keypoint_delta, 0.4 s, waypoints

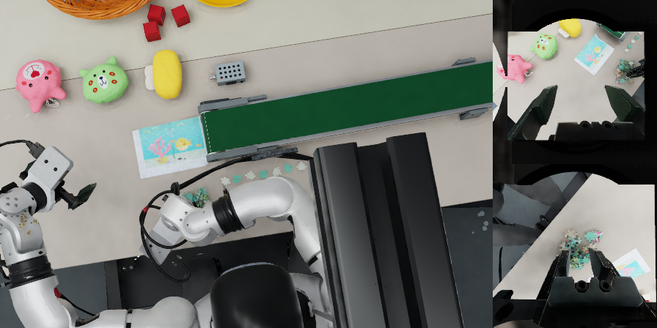R -125 1205 85, -3 100 7, -81 -6 58, 29. L -306 1085 157, 41 77 49, 77 -1 -64, 76. Camera 1240, 0 99 16, 100 0 0

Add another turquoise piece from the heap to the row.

R476502495501500498496498506 L500500500497500503503500497
